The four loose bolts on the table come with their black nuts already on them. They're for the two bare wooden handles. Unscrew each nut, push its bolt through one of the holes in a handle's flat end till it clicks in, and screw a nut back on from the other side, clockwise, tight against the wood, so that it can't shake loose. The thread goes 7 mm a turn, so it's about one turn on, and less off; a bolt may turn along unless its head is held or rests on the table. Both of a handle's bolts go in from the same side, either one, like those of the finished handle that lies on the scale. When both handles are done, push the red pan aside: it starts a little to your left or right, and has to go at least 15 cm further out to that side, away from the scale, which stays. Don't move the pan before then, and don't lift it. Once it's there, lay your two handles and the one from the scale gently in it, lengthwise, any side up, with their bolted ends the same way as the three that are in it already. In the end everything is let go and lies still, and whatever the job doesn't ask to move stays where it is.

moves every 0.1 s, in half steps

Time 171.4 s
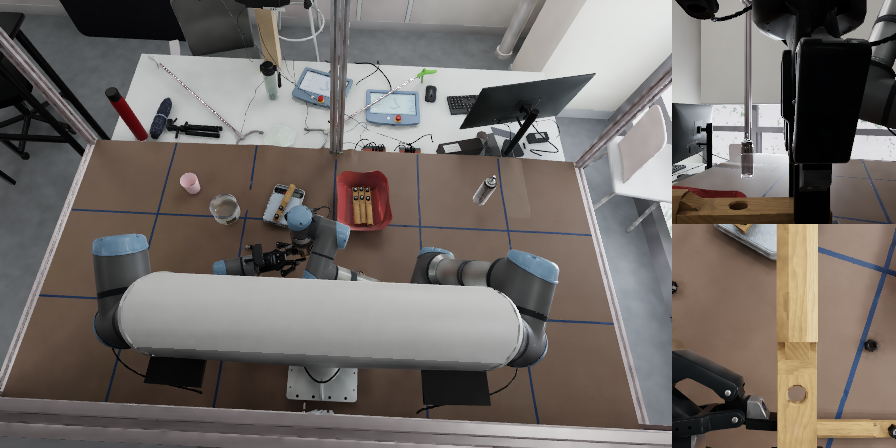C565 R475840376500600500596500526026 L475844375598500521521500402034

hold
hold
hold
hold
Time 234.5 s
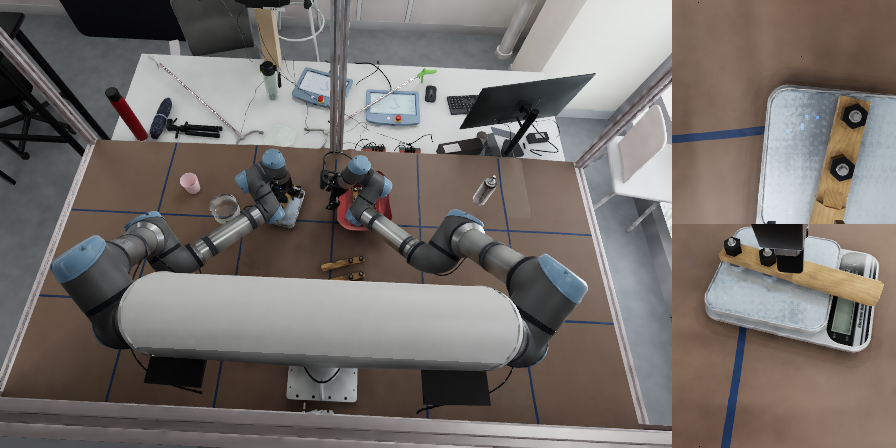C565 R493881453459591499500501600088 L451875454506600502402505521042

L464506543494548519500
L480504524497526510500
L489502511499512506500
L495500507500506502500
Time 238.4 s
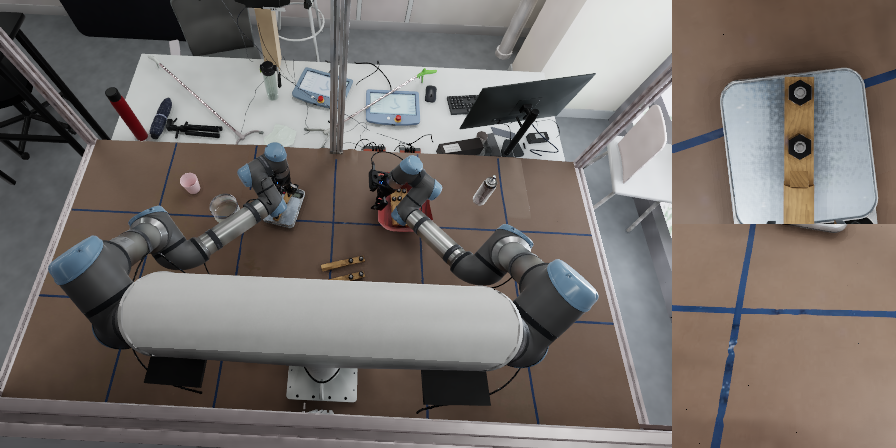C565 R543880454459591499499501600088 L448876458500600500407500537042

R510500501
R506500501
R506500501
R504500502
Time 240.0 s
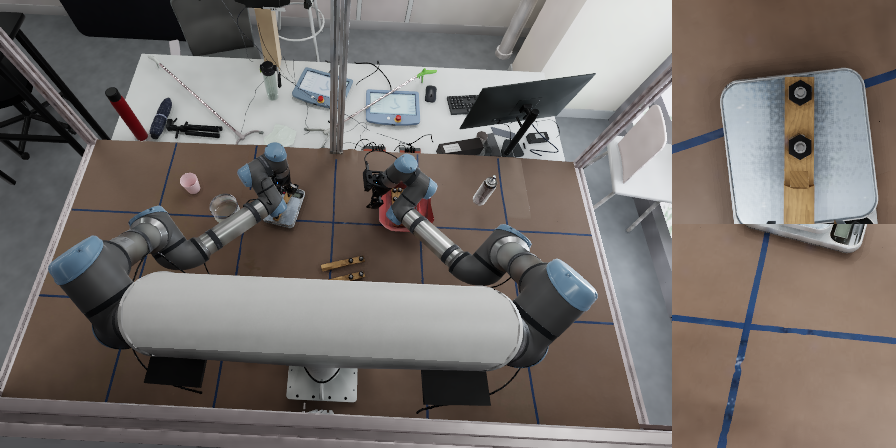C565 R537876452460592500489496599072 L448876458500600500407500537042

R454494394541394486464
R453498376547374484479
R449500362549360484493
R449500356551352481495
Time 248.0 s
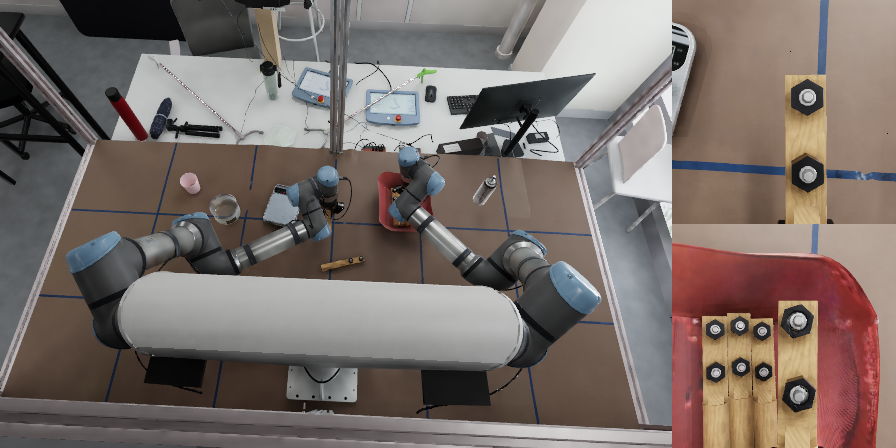C565 R588867452524597500597476500027 L496875431500600500600500500027

R500496502
hold
hold
hold
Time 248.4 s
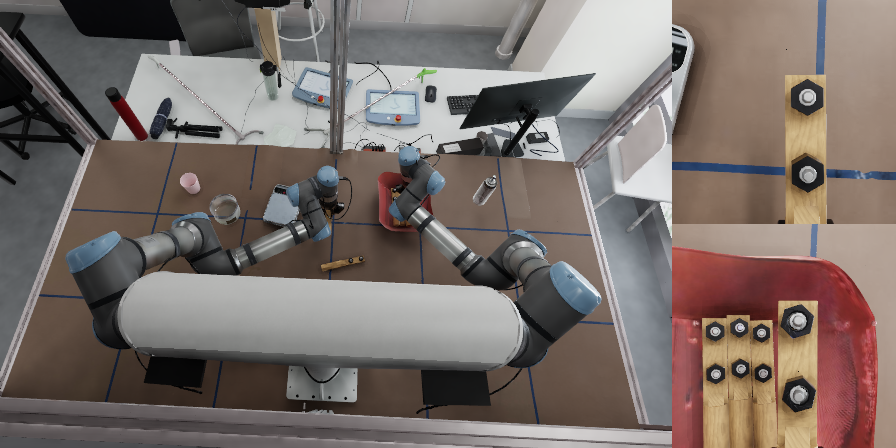C565 R588866452524597500597476500027 L496875431500600500600500500027

hold
R500508500 L499508488
R504518500 L500516478
R510544499 L500544476
R516568497 L496570480
R520590494 L497592486
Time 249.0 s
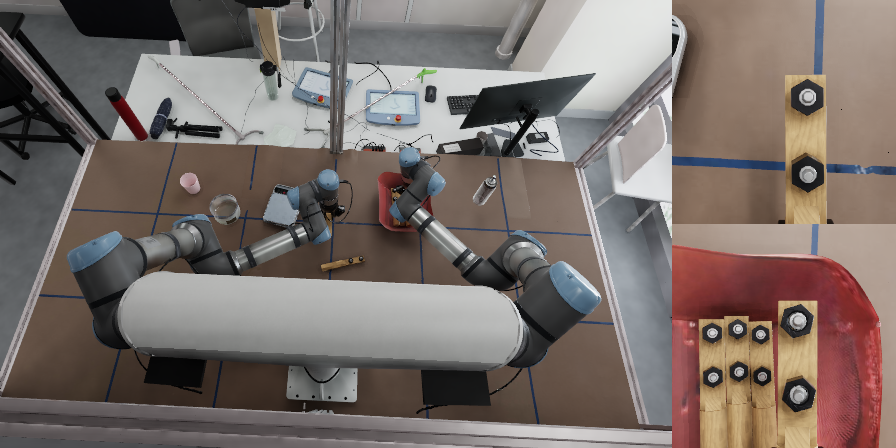C565 R588870452524597500597476500027 L497879429501600500600499500027

R524602494 L493608493
R524600496 L494604497
R522594496 L494596499
R518578494 L496576498
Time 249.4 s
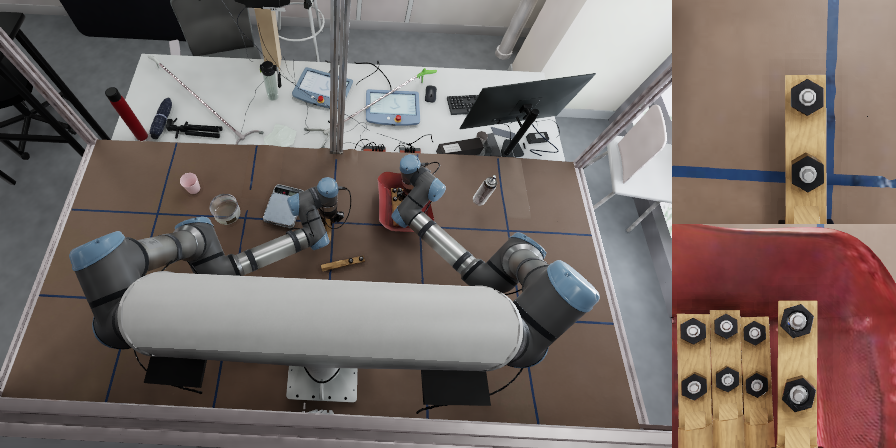C565 R591881452524597500597476500027 L496891428500600500600500500027

R516566495 L500558498
R512548495 L500538498
R508534495 L500524500
R506522495500498500514 L500512500500500500515
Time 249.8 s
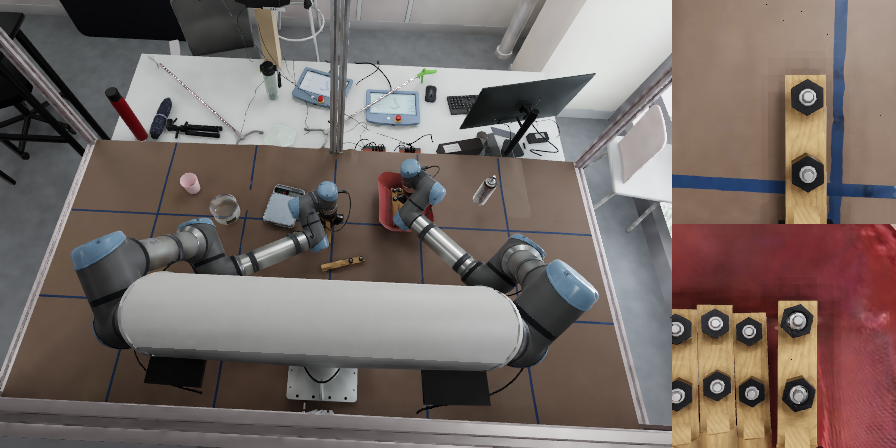C565 R592887452524597500597476500027 L496897428500600500600500500027

R504514496500498500509 L500506500500500500515
R502508496500500500509 L500500500500500500515
R500506496500500500509 L500494500500500500515
R494480499500500500509 L500464500500500500515
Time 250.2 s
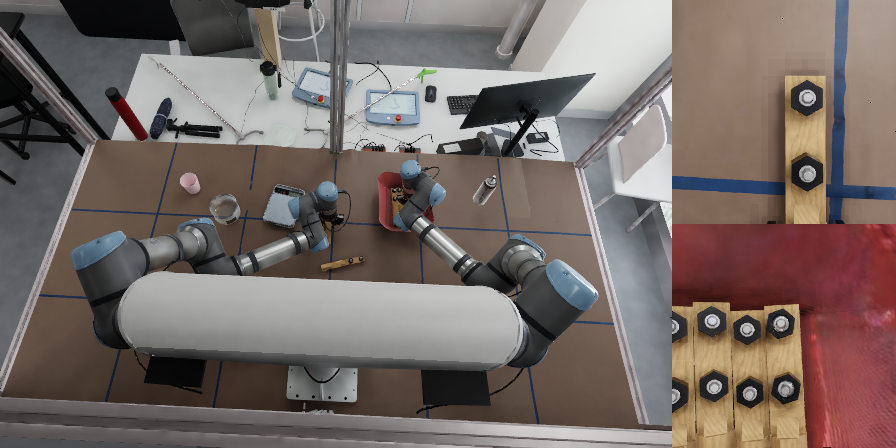C565 R593888452524597500597476500037 L496897428500600500600500500042

R488458499 L500434500
R478412500 L483382490
R470374503 L460340484
R468362505 L418310457
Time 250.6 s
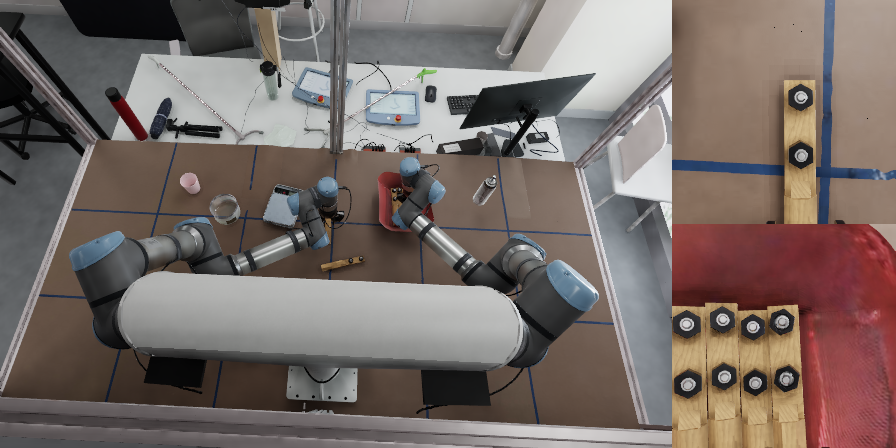C565 R591880451524597500597476500036 L495885427500600500600500499042

R466364505 L382294436
R463392495502506502507 L341314412
R461418486502510502507 L312340397
R434446456507526505507 L295388384
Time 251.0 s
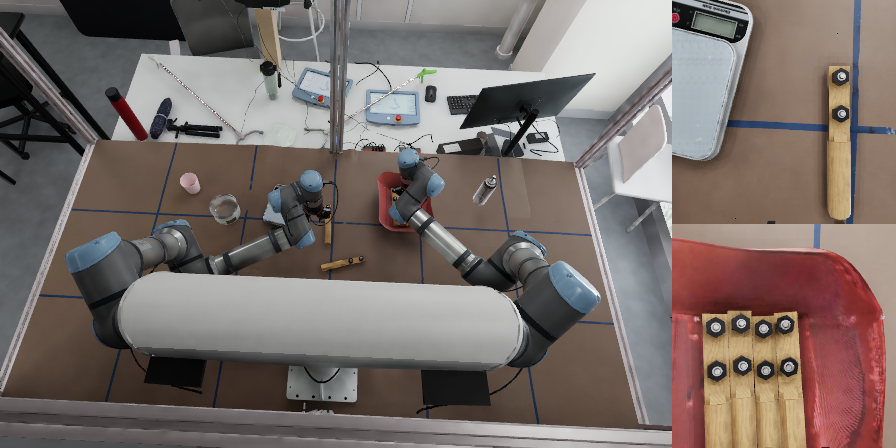C565 R586867450524597500597476498037 L479862418500600500600500499042

R407466430509540507507 L286428379
R372480397513556511500 L282458375
R346490371513568513500 L280478375
R330494355515576515500 L286488377
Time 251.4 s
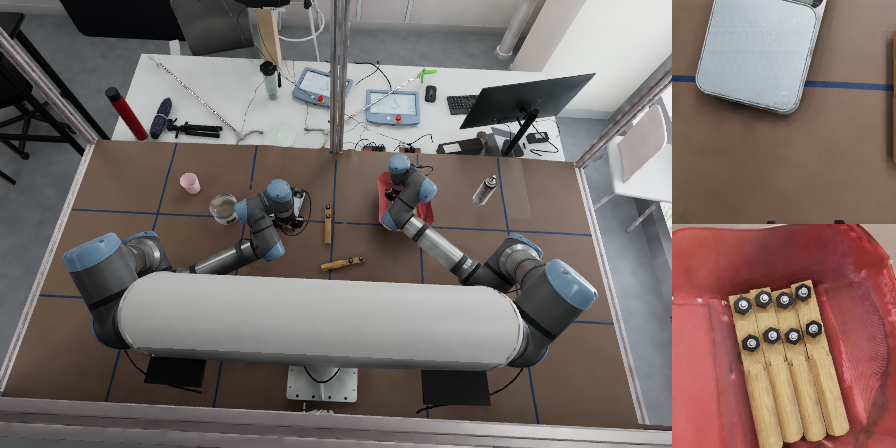C565 R572865440520598500595481477042 L453856404500600500600500499042

R319494346514582517500 L290492381
R315494342514584517500 L320494396
R313494340512586517500 L349494411
R313496338510586517500 L394496437
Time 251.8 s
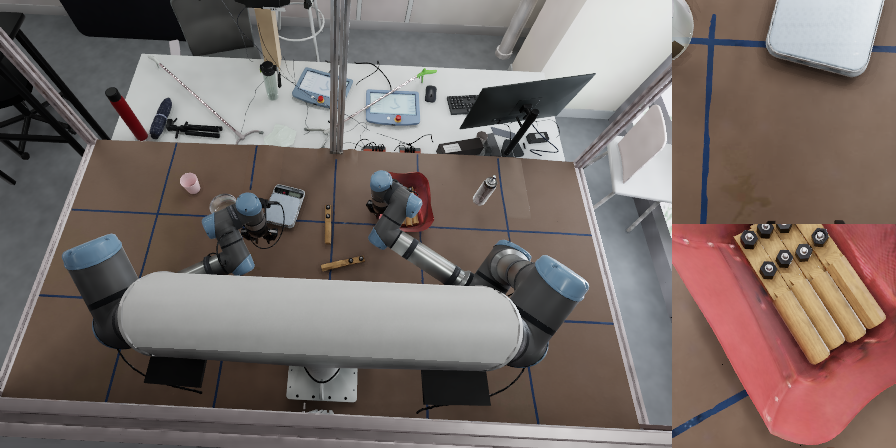C565 R550865421513599500583489445042 L431855391500600500600500499042

R311498339510586517500 L432498458
R309516339508586517500 L460498476
R309536339508586517500 L479498486
R324570349505580516500 L489500491
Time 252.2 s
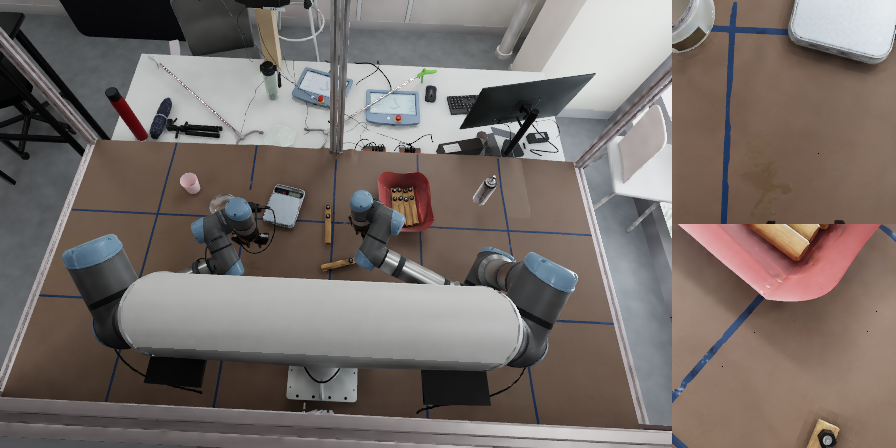C565 R528867402507600500558496419042 L424855388500600500600500499042

R337600362503574516500 L493500495
R372600393501558512500 L498500496
R404596418501544508500
R437568449501528506500
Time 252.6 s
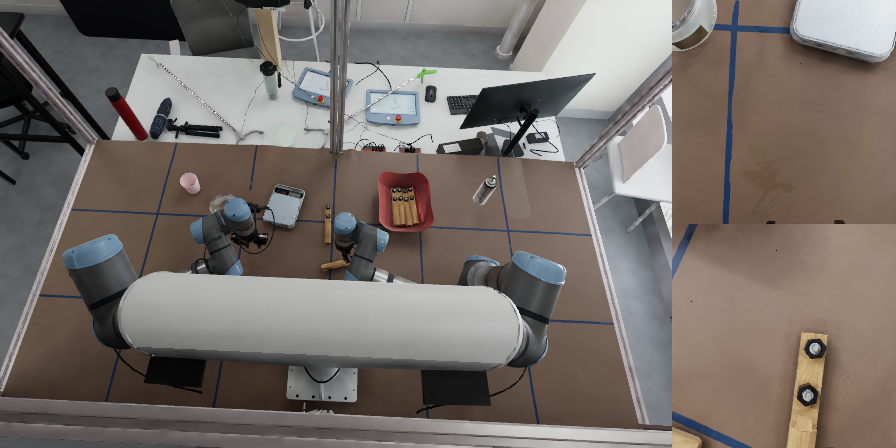C565 R511879388502600500535500406042 L424855387500600500600500500042

R463542471500516504500
R479520486500508502500
R489508493
R494500499
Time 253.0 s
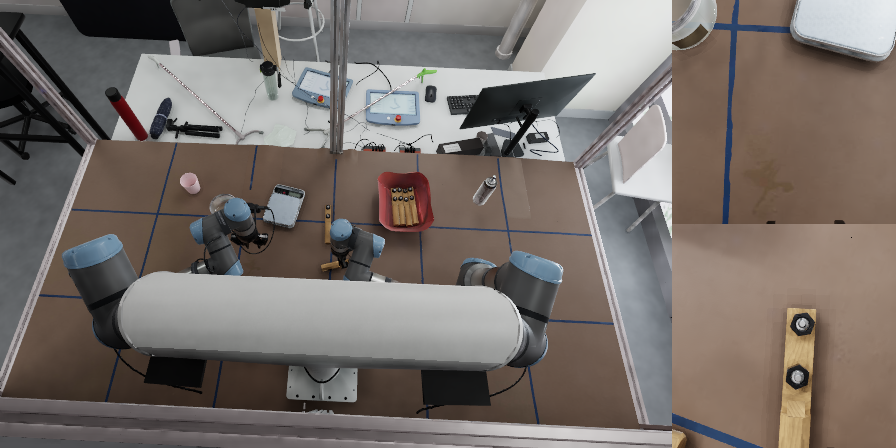C565 R508883385501600500530500405042 L424855387500600500600500500042

R496498500
R496496500
R498496502
hold
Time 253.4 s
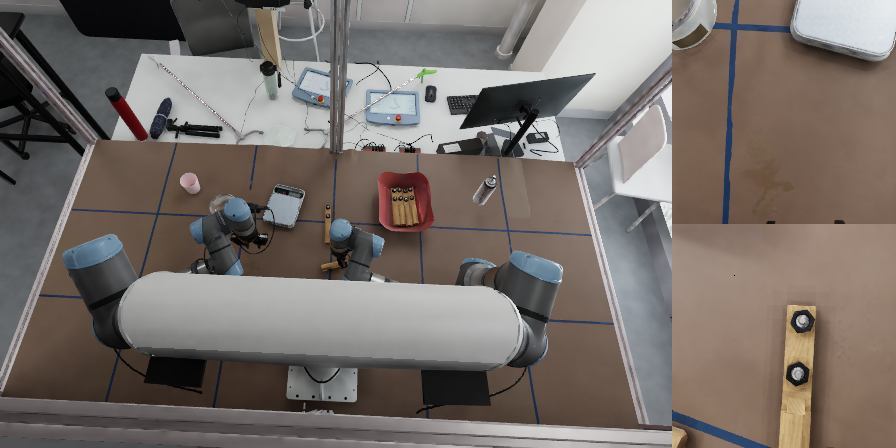C565 R508883385500600500530500405042 L424855387500600500600500500042

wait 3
R508508501500506500500
R512516503500512500500
R512538503500512500500
R512560501500510500500
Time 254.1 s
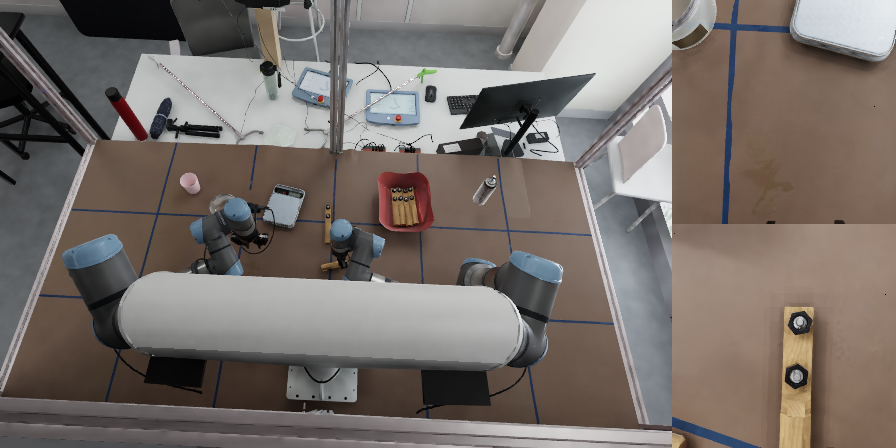C565 R508885385500600500527500404042 L424855387500600500600500500042

R510572501500508500500
R506578499
R504566498
R504552498
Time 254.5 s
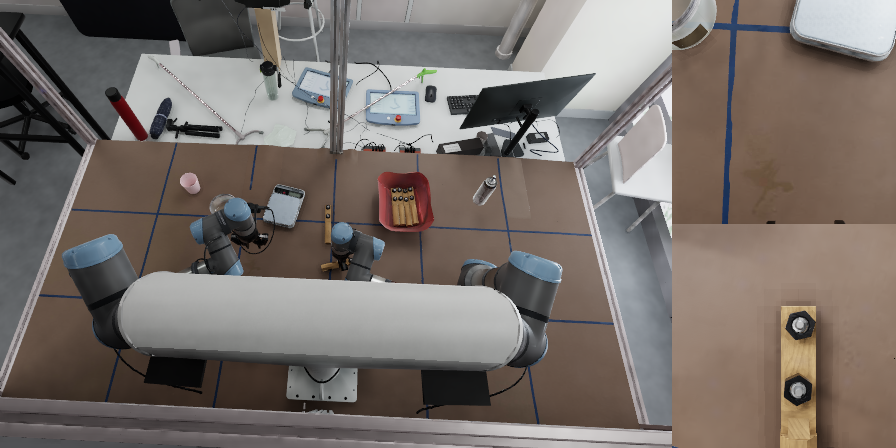C565 R509893385500600500525500403042 L424855387500600500600500500042

R502536496
R502524496
R502514496500500500460
R502510496500498500460
